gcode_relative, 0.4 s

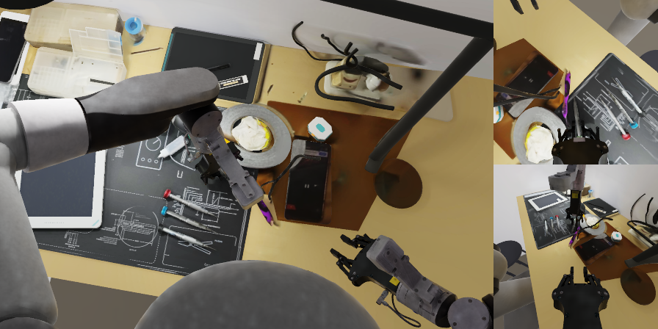R 231 -152 86, 40 71 -58, 87 -50 -1, 24. L 355 92 16, -19 -18 -97, -68 73 0, 15. Camera 126 10 1096, 22 3 -97, 15 -99 0

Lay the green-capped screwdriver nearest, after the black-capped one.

T1 G91 G1 X0.0 Y0.0 Z0.0 A0.0 B0.0 C0.0 S24.3
T2 G91 G1 X0.4 Y0.0 Z-0.7 A0.0 B0.0 C0.0 S0.0
